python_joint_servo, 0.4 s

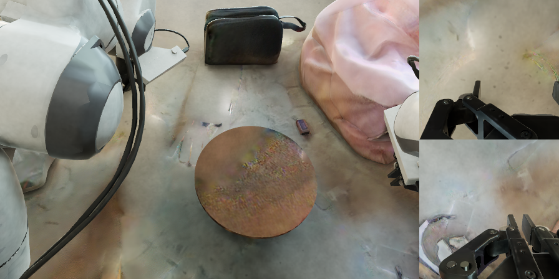R joints -8 -28 -14 -154 -7 126 65, 348 -391 216, 1 3 -100, 99 13 1, 14. L joints -31 22 26 -117 -3 129 -63, 555 232 103, -14 14 -98, -84 51 19, 88. Camera -14 -1 859, 53 1 -85, 11 -99 6
right.servo_j([-0.137, -0.481, -0.249, -2.693, -0.116, 2.204, 1.137])
right.gripper.move(0.014)
left.servo_j([-0.538, 0.389, 0.461, -2.038, -0.058, 2.255, -1.103])
left.gripper.move(0.088)

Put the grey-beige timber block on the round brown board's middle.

right.servo_j([-0.139, -0.477, -0.251, -2.679, -0.132, 2.195, 1.140])
left.servo_j([-0.313, 0.797, 0.376, -1.476, -0.062, 2.071, -0.706])
